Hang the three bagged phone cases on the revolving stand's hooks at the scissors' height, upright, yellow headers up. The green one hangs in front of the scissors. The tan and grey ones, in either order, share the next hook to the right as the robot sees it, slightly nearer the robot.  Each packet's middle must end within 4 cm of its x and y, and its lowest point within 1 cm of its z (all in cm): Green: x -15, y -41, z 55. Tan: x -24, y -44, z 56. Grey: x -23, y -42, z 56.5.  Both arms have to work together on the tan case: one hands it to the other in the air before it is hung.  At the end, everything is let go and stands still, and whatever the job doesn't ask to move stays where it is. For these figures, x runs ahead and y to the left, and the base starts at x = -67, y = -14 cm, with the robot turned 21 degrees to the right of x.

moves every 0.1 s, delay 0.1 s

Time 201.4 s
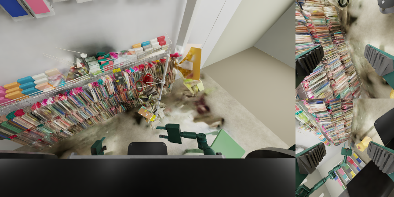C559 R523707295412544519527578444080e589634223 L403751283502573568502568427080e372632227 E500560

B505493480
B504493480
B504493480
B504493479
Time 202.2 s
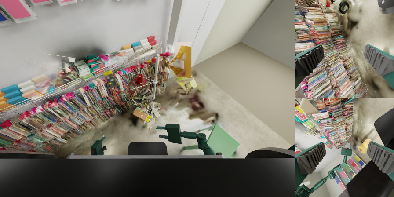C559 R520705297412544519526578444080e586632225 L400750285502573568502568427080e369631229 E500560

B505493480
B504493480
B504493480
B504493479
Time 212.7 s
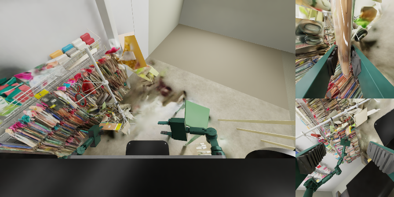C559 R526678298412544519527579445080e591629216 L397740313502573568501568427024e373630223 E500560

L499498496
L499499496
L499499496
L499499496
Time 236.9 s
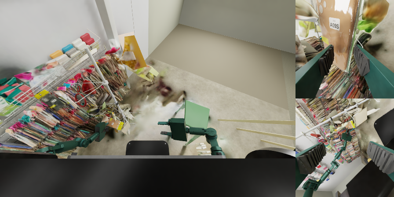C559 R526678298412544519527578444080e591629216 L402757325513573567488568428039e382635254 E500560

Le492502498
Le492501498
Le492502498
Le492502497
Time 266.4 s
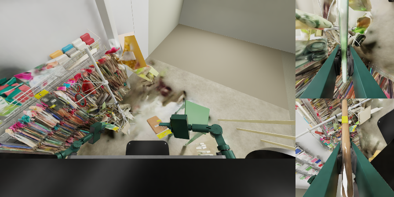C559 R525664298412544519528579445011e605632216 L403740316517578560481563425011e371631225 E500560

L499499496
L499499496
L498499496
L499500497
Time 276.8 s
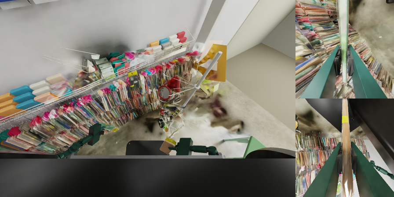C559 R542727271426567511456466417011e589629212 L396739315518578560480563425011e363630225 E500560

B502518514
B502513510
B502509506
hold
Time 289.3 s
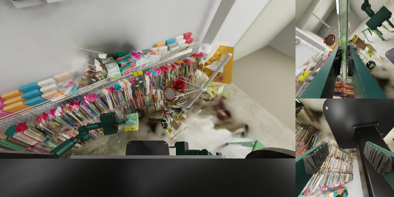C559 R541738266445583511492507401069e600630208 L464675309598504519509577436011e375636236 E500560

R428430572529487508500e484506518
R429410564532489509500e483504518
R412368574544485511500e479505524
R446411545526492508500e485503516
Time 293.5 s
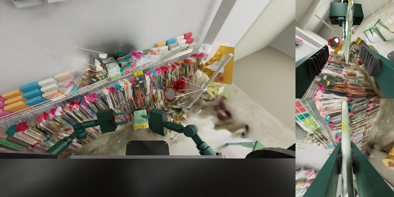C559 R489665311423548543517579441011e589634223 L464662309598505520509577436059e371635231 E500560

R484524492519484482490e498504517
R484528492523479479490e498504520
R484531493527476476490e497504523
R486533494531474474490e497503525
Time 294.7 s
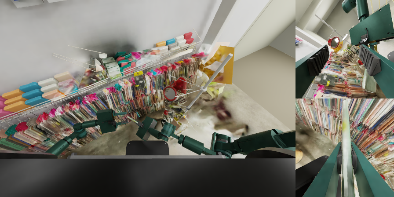C559 R478700313445567550546474585011e585635253 L464662309598505520509577436059e371635231 E500560

R504509521531474476490e499497522
R504505519527478479490e498496519
R503503517521482483490e499497515
R502502514516487488490e499498511
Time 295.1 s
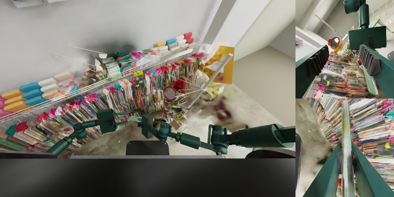C559 R480704321448562558497431572011e585634262 L464662309598505520509577436059e371635231 E500560

R501501507509493493490e499499506
R500500503503498497490e499500502
hold
hold
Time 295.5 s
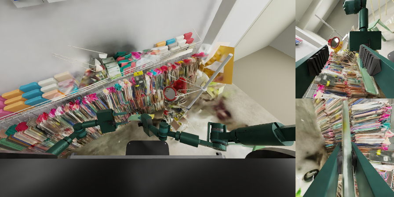C559 R481705324448560560484424563011e584633265 L464662309598505520509577436059e371635231 E500560

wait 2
R505506500502498496490e501501500
R517521501508493486490e500500500
R531537503513488475490e497499501
R543545504517484466490e496499501
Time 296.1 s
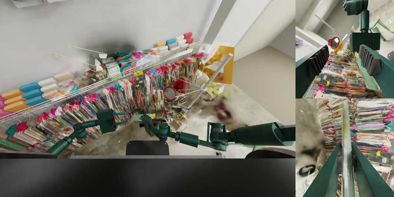C559 R486710324452562562468422554011e584633265 L464662309598505520509577436059e371635231 E500560

R552546505518480461490e495499501
R552540506518478461490e496499502
R550533507516480464490e495498502
R541523506512484470490e496499501
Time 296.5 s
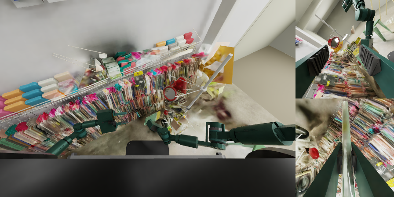C559 R509730327471567568417447517011e583632265 L464662309598505520509577436059e371635231 E500560

R523511504507490482490e497499500
R508504502502496494490e499500500
hold
hold
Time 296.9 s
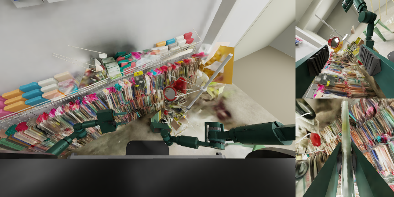C559 R517734328477567571406466501011e582632266 L464662309598505520509577436059e371635231 E500560

hold
hold
L503502501498499500500e502501499
L511508503493496499500e509501496
L522515504486492498500e517502491
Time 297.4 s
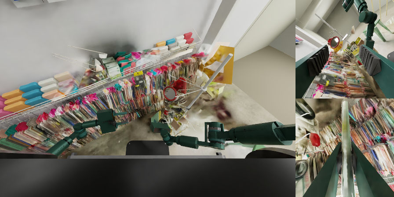C559 R516734328477567571406466501011e582632266 L465663310598505521510575434059e372635231 E500560

L531520504480488497500e524502487
L537525502475486496500e530501483
L540529498472485496500e534499483
L542530493472485496500e536497482
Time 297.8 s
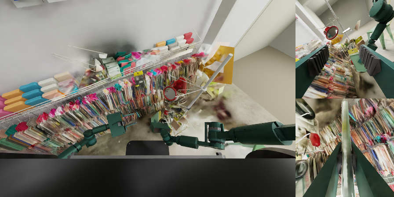C559 R516734328477567570406466501011e582632266 L479672311592510537527549417059e383635225 E500560

L541530488472486497500e535496482
L537527486474487498500e532494484
L531522485478489498500e527494487
L523517487483492499500e520495490
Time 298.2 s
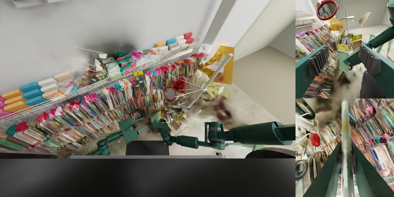C559 R516734328477567570406466501011e582632266 L495685307584524548547513412059e396633218 E500560

L514509491490496499500e512497494
L506503496496498500500e505499498
hold
hold
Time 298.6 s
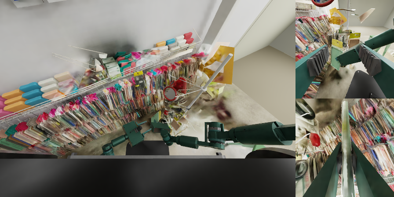C559 R516734328477567570406466501011e582632266 L500689303581530550552500415059e401632216 E500560

hold
hold
L501500505501502499500e496504510
L504498516502508497500e485513534
L502498532502513497500e474518561
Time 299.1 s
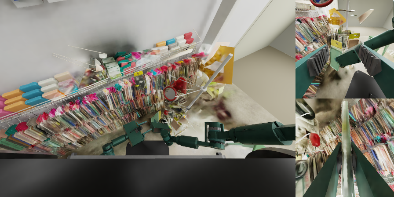C559 R516734328477567570406466501011e582632266 L501688304583529547549499413059e399633221 E500560

L494502543501515500500e469515578
L482505552500513503500e468506582
L476505550500510504500e473498571
L481503534500506504500e483496545
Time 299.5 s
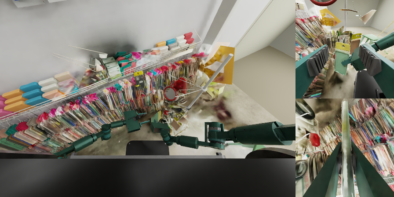C559 R516734328477567570406466501011e582632266 L497689322591529530532500405059e388638248 E500560

L491501517e493498519
L499501503
hold
hold
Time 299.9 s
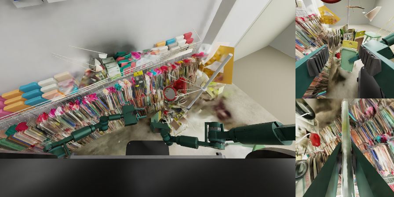C559 R516734328477567570406466501011e583632266 L493690329591532527528500404059e384637259 E500560

hold
R506499504e508502501
R521494511e530506505
R532490514e545507507
R529493510e538505506
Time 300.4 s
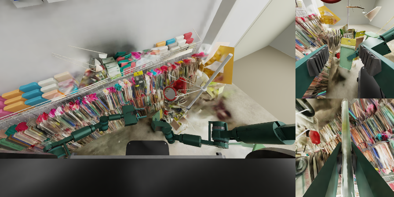C559 R521731332476567571406465501011e589633267 L493690329591532527528500404059e384637259 E500560

R514498504e516502503
R505501501
hold
hold
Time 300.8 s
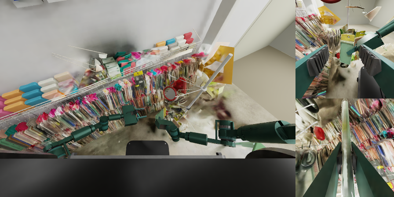C559 R527730334477567571406466502011e598634268 L493690329591532527528500404059e384637259 E500560

hold
R503502499
R506503498
R508504499
R508504501
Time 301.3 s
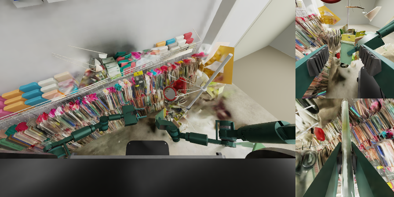C559 R528730333477567571406466501011e598634268 L493690329591532527528500404059e384637259 E500560

R508504502
R508505502
R508505502500502499490
R507504502
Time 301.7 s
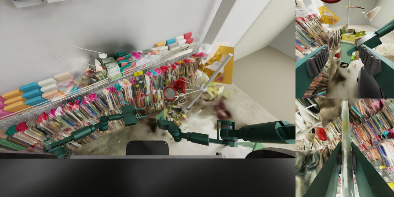C559 R531732334477567571406466501011e600634268 L493690329591532527528500404059e384637259 E500560

R505503502
R504502501
R503502501500501500490
R504502501500502499490
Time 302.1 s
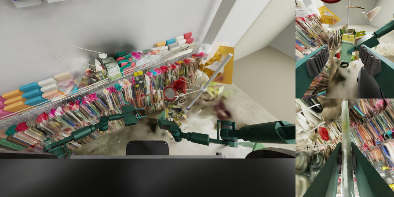C559 R533733334478567571406466503011e600635268 L493690329591532527528500404059e384637259 E500560

R504502501
R505503502500501500490
R503502501
hold
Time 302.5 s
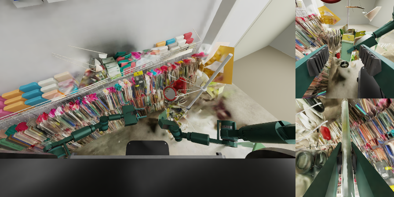C559 R536734335480567571406467505011e600635268 L493690329591532527528500404059e384637259 E500560

hold
hold
hold
R504501503500505499490
R509502506500510497490
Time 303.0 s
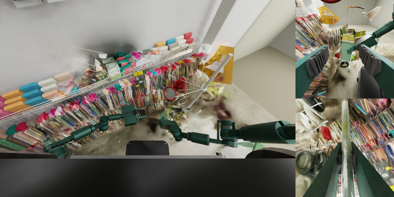C559 R536734335482567572406468506011e599634268 L493690329591532527528500404059e384637259 E500560

R505502503500507498540
R500501500500502500540
R499500500500500500540
R500500500500500500535
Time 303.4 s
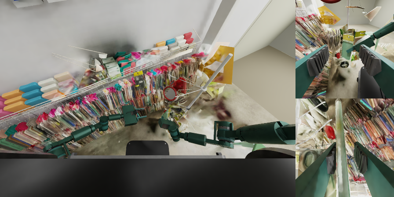C559 R538735336489568573406470513035e595634267 L493690329591532527528500404059e384637259 E500560

R500500500500500500524
R500500500500500500512
hold
hold
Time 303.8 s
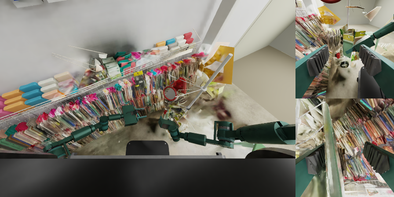C559 R538735336489568573406470513065e595634267 L493690329591532527528500404059e384637259 E500560

hold
hold
R498491486
R496480473
R498477465
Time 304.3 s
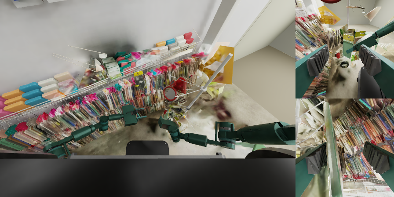C559 R537731333488567573406469513065e598635265 L493690329591532527528500404059e384637259 E500560

R495474463
R498487477
R501499495
hold
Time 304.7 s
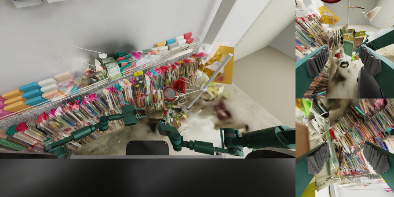C559 R535724320488568572406469513065e604637259 L493690329591532527528500404059e384637259 E500560

hold
hold
hold
hold
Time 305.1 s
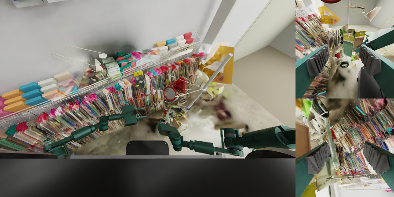C559 R535724320488568572406469513065e604637259 L493690329591532527528500404059e384637259 E500560

hold
L500498504500499500500e500500500
L498493517501495499500e501500502
L494487535502490499500e501500505
L491481549502486499500e501499509
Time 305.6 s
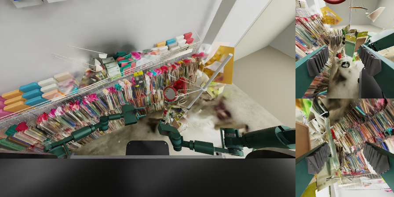C559 R535724320488568573406469513065e604637259 L493688334590531532533501406059e384637260 E500560

L486475559503483499500e502499511
L481473563502481499500e502498512
L476473564500480498500e503498514
L472474563497479498500e503497515
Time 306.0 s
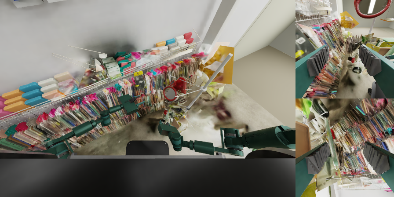C559 R535724320488568573406469513065e604637259 L486677359578528555557503418059e385636264 E500560

L469477557495479499500e503497516
L468481549494481500500e502497516
L471485540492483499500e503496516
L474491531490485499500e503496515
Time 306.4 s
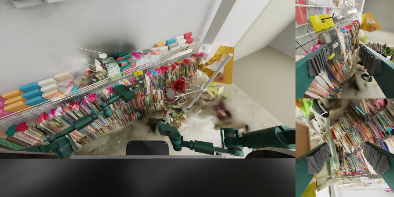C559 R535724320488568573406469513065e604637259 L473668383559533574579496439059e386634270 E500560

L478494522489488500500e503496514
L483496514489490500500e502496513
L488499507490493500500e502497511
L491500503492496500500e501497509
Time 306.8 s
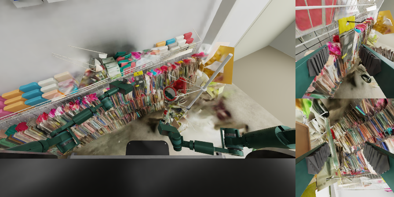C559 R535724320488568573406469513065e604637259 L464666391546545577588488455059e387633276 E500560

L496501501494497500500e501498506
L498500500496498500500e502499504
Le500500502
hold
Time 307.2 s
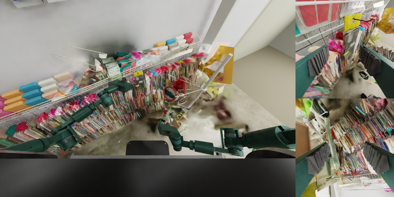C559 R535724320488568573406469513065e604637259 L462666392543551575590484459059e388632279 E500560

hold
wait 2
L508507509
L517513518
L520514520
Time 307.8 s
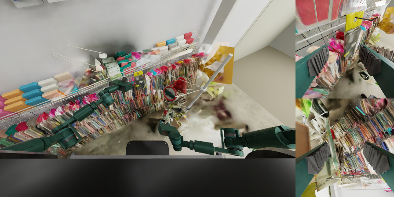C559 R535724321488568573406469513065e604637259 L463668394542552575590484460059e390631281 E500560

L519513520
L516513520
L513512520
L511508514501502500486
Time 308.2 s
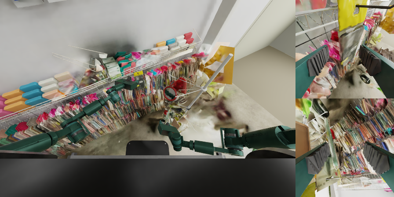C559 R535724321488568573406469513065e604637259 L471675403542552574590484460059e400628287 E500560

L507505507501504500486
L504503500500505499480
L503499496500506498485
L502500495501508498485
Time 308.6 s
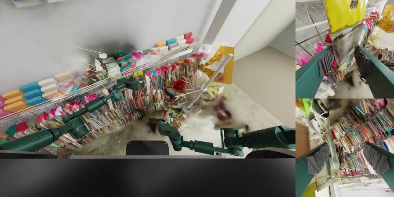C559 R535724321488568573406469513065e604637259 L474676405548550572587483454037e401625292 E500560

L502500495501509499490
L501499495500508498487
L501498496501509498490
L501499496501509499488
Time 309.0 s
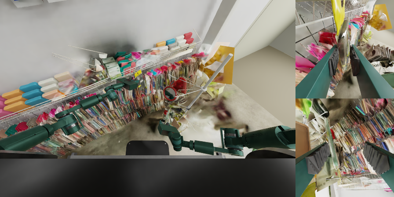C559 R535724321488568573406469513065e604637259 L476676402558548566580482443020e391621298 E500560

L501499496501508499491
L501499495501509498491
L502498496501509498494
L500499497501505500490
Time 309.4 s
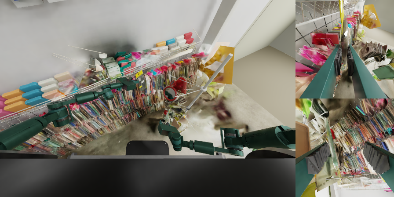C559 R535724321488568573406469513065e604637259 L477675400568546558571481432011e384614306 E500560

L500498498501502500490
L504497494500500500490
L507497488
L506495487
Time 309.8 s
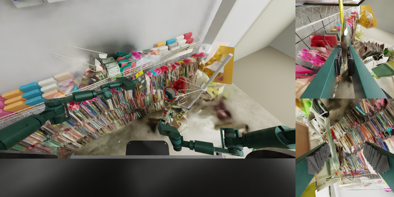C559 R535724321488568573406469514065e604637259 L477673399569545556569481430011e381612307 E500560

L508492485
L505493486
L502499488
L502499491
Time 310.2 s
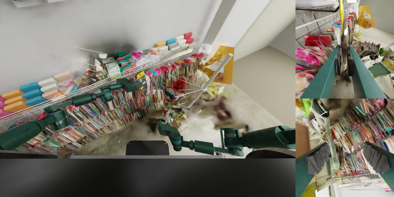C559 R535724321488568573406469514065e604637259 L480670393569545556569481430011e380617301 E500560

L502499492
L502500494
L501500495
L501500495
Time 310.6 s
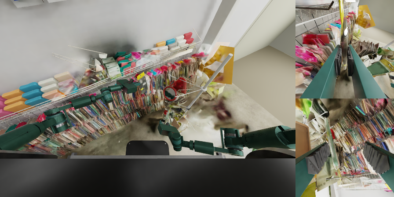C559 R535724321488568573406469514065e604637259 L481670390569545556569481430011e380619299 E500560

L501500495
L501500495
L501500497
hold
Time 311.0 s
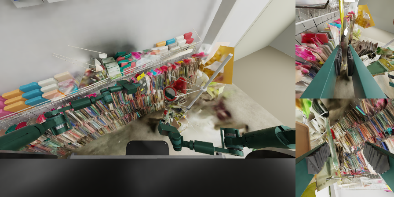C559 R535724321488568573406469514065e604637259 L481670388569545556569481430011e379621297 E500560

hold
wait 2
L500502495501502500490e498502497
L500508481505505502490e493508487
L500516462508508504490e489515474
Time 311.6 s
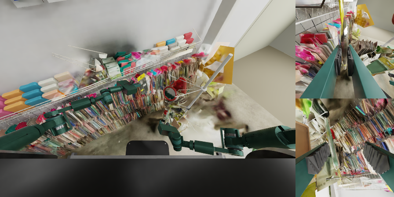C559 R535724321488568573406469514065e604637259 L482670385570544555567483428011e378622294 E500560

L499519446513512506490e484520461
L496519433517514507490e480521449
L491517423519515508490e476520439
L488509419522515509490e474514433
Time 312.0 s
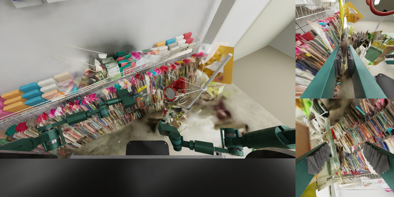C559 R535724321488568573406469514065e604637259 L481677361577539551553507415011e372629277 E500560

L483504417523514509490e473508427
L480496420525513510490e472500428
L477490426525512510490e474493430
L477487433524511510490e476487437
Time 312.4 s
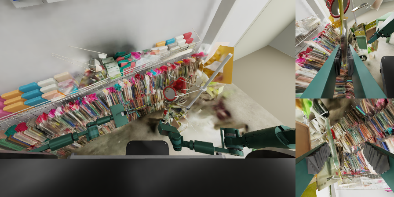C559 R535724321488568573406469513065e604637259 L474676327582532547530546417011e361632247 E500560

L478484442522509509490e480484442
L482485452519508509490e485483452
L487490465514506507490e488485466
L492493480508503504490e493491481
